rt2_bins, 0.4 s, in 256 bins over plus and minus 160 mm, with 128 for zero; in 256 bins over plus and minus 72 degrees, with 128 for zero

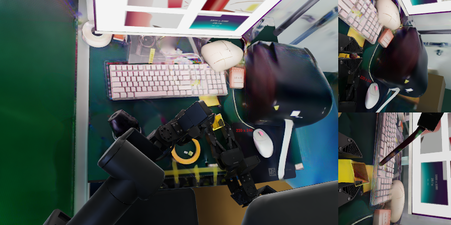R 347 -194 33, 95 21 -22, 22 -98 0, 43. L 344 -115 159, 40 -79 -46, -87 -49 9, 10. Camera 152 200 872, 26 -25 -93, -6 -97 24

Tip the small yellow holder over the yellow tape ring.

0 129 127 129 128 128 128 191 119 112 99 128 128 128 255
